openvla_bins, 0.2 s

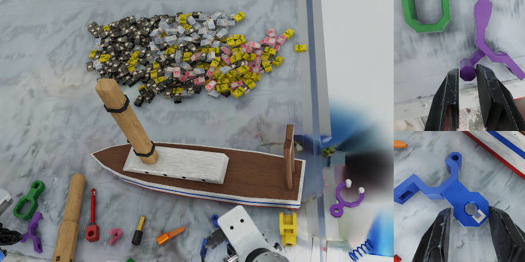R 77 198 729, -21 -8 97, 84 -52 14, 33. L -369 215 815, 32 27 91, 89 23 -39, 14. Camera 717, -21 -55 -81

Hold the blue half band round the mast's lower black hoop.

128 128 128 128 128 128 0 129 129 129 128 128 128 0
